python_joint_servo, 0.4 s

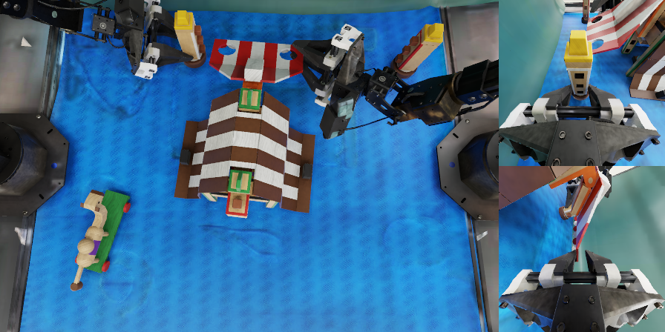R joints -20 12 56 17 -59 -81, 195 -82 106, 56 81 -17, 31 -1 95, 19. L joints 57 14 47 76 -48 -32, 237 139 50, 2 -87 -50, -100 -1 -2, 31. Camera -138 9 678, 20 0 -98, 1 -100 0
right.servo_j([-0.342, 0.213, 0.983, 0.290, -1.035, -1.407])
right.gripper.move(0.019)
left.servo_j([0.999, 0.240, 0.823, 1.324, -0.832, -0.560])
left.gripper.move(0.031)

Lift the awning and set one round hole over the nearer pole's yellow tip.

right.servo_j([-0.352, 0.218, 0.965, 0.291, -1.161, -1.613])
left.gripper.move(0.000)
